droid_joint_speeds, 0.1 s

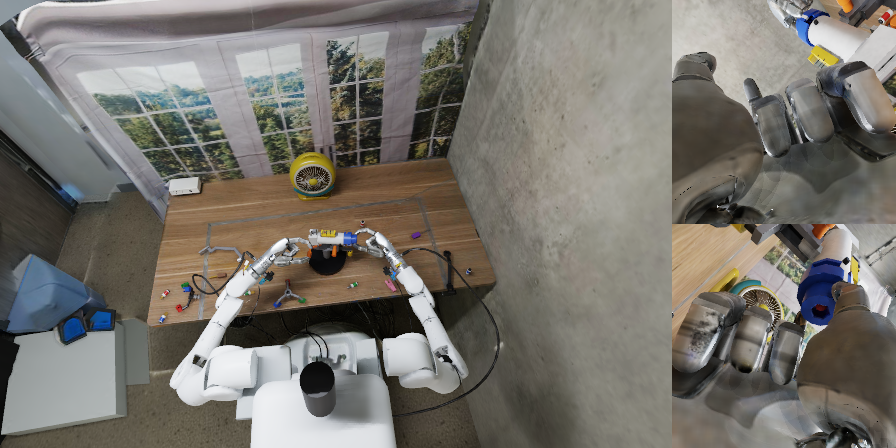R joints -66 -35 -9 -91 17 27 15, 526 -152 188, 19 98 -12, -98 19 4, 35, tips -39 -143 239, -37 -190 240, -11 -149 138, 8 -150 135, 27 -154 126. L joints 60 41 18 -100 -22 -34 -24, 427 33 289, -27 -96 -8, 96 -27 7, 34, tips -54 145 233, -53 188 233, -27 152 133, -6 155 129, 17 164 122. Camera -182 -35 1406, 55 -3 -84, -7 -100 -1

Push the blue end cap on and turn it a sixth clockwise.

[0.00, 0.01, -0.01, -0.01, -0.01, -0.02, -0.01, 1.00, 0.000, 0.000, 0.000, 0.000, 0.000, 0.000, 0.000, 0.000, 0.000, 0.000, 0.000, 0.000, 0.000, 0.000, 0.000, 0.00, 0.00, 0.00, 0.00, 0.00, 0.00, 0.00, 0.61, 0.000, 0.000, 0.000, 0.000, 0.000, 0.000, 0.000, 0.000, 0.000, 0.000, 0.000, 0.000, 0.000, 0.000, 0.000]
